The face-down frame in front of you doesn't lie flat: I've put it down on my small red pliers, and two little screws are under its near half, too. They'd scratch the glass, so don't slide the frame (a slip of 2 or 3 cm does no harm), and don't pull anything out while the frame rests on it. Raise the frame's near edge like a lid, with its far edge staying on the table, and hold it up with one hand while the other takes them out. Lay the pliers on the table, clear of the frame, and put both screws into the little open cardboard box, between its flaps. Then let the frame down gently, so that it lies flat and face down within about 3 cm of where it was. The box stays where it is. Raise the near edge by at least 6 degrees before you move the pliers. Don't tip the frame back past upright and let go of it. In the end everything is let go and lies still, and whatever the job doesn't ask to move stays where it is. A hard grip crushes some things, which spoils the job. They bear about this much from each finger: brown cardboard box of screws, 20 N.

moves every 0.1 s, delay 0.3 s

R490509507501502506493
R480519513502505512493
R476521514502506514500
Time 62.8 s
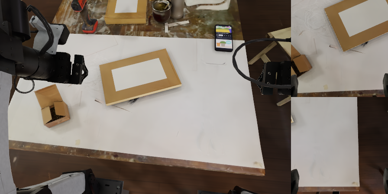C562 R575605308505589546599501487098 L442604324509588547599499485098

R470520514503507517492
R467518516505508518492
R468517514505507518500
R468519514504508519493
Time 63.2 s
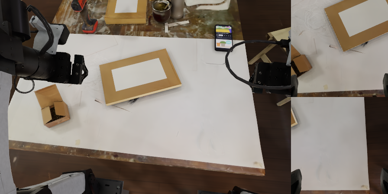C562 R571612312500589545598508483090 L442604324509588547599499485098

R466520516504508520493
R468518513503507519500
R467519513502508520492
R466519514503508521492
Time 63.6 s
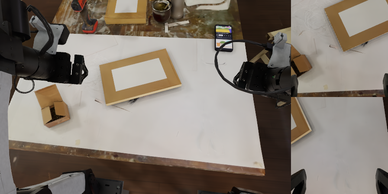C562 R563619318490586549594524477079 L442604324509588547599499485098

R467517512503507520500
R467519511502508520493
R466518514502508521493
R468517511501507519500
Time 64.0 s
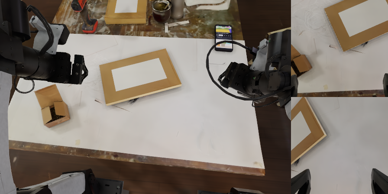C562 R554628324480582553586541471071 L442604324509588547599499485098

R468520511500507520492
R467523513500507521492
R469524511499507519500
R469528510497507520492
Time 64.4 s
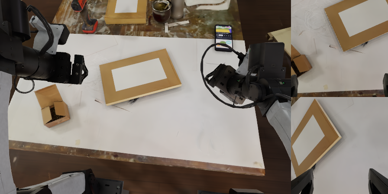C562 R545634329470575559576556467062 L442604324509588547599499485098

R468528513498507521492
R471527511497506519500
R470529509496506519493
R469529511498507520493
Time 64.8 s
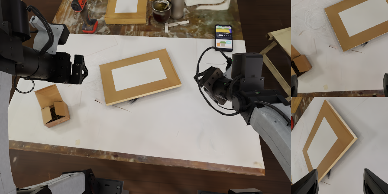C562 R536641335462566565562570465051 L442604324509588547599499485098

R472528510497506518500
R476535508495507518495
R478535510496507518495
R480538509496507517500
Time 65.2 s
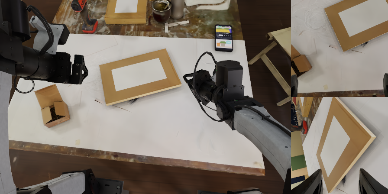C562 R527649341455556570545582464043 L442604324509588547599499485098

R485538505495506515500
R491533503495505512500
R494527502496504509500
R495522502497503507500
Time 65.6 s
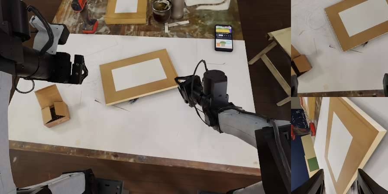C562 R520659345450546573528589463039 L442604324509588547599499485098

R495518501498502505500
R495516500498502504500
R495514500498501504500
R495513500498501503500
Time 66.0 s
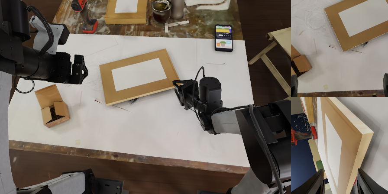C562 R519666347449542575517590461039 L442604324509588547599499485098

R495513500499501503500
R495512500499501503500
R496511499
R497508498
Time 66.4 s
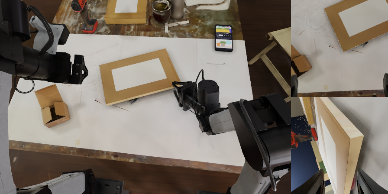C562 R519670348449541576513591460039 L442604324509588547599499485098

R497505498
R496504498
R497504498
R497504498
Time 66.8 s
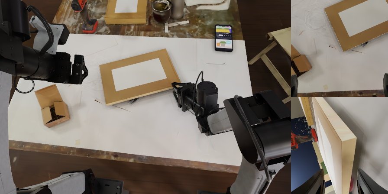C562 R518672348449540576510591459039 L442604324509588547599499485098

R499502499
hold
hold
hold
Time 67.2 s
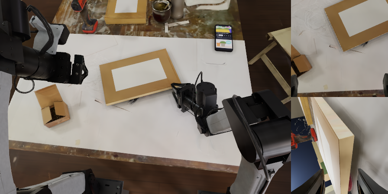C562 R518672347449541576510590459039 L442604324509588547599499485098

hold
R498504506
R496509511
R495507517
R495498522
R495496522
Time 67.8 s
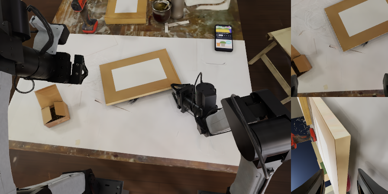C562 R517674347449542575511590458039 L442604324509588547599499485098

R496496522
R497497516
R498496511
R499497507501500500495
